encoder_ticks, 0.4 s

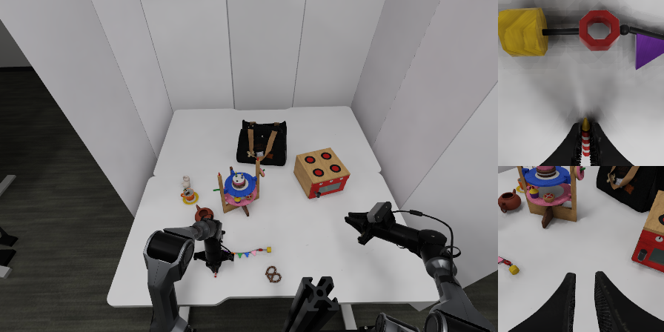R joints -28 67 -38 73 61 -107, 295 -237 256, 63 64 -44, 71 -71 -1, 15. L joints -19 105 -51 -3 51 -13, 228 222 15, -26 1 -97, -5 -100 0, 6. Camera -129 78 961, 68 1 -73, 0 -100 -2
1729,2816,1610,2883,2743,831,15,1837,3246,1471,2010,2629,1899,6

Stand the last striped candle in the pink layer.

1736,2824,1608,2809,2691,909,14,1838,3206,1451,2007,2685,1898,0
